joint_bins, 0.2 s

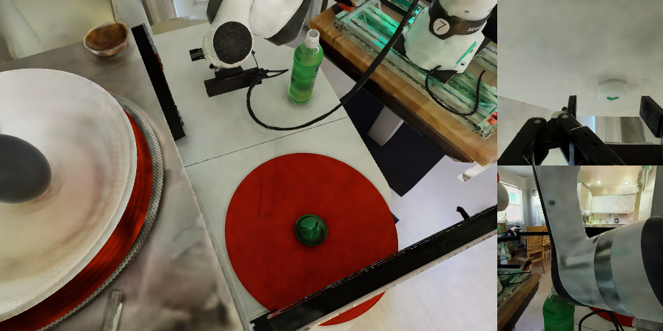R joints -36 39 3 -118 -75 133 145, 398 -407 31, -29 -63 -72, 92 -40 -2, 61. Camera 768 160 696, -28 -33 -90, -75 66 0

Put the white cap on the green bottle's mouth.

128 130 127 129 127 129 128 186
